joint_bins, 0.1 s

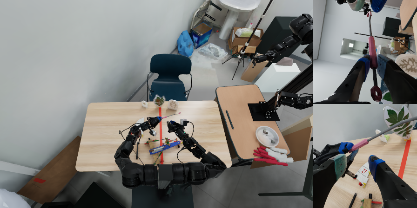R joints 15 49 -38 113 84 -14 -4, 355 -70 282, 82 54 -20, 34 -73 -59, 29. L joints -38 -24 49 54 34 17 -51, 393 -12 261, 39 -91 15, -7 -20 -98, 9. Camera -97 46 1329, 49 -3 -87, -4 -100 1

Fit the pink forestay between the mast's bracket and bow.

122 112 141 127 126 122 119 83 130 132 125 122 125 135 127 0
